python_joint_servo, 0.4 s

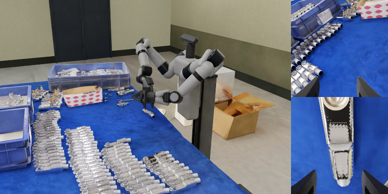R joints 42 165 94 -133 -67 -46 15, 283 30 58, -3 24 -97, -100 -4 2, 45. L joints -2 127 -16 -140 63 -44 -5, 429 196 204, 68 -72 -15, -71 -60 -36, 37. Camera 910 1703 780, -32 -88 -34, -94 34 0
right.servo_j([0.727, 2.880, 1.649, -2.319, -1.162, -0.798, 0.264])
right.gripper.move(0.045)
left.servo_j([-0.028, 2.214, -0.280, -2.445, 1.097, -0.776, -0.094])
left.gripper.move(0.037)

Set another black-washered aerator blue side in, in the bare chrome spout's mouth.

right.servo_j([0.708, 2.684, 1.574, -2.371, -1.042, -0.903, 0.158])
right.gripper.move(0.046)
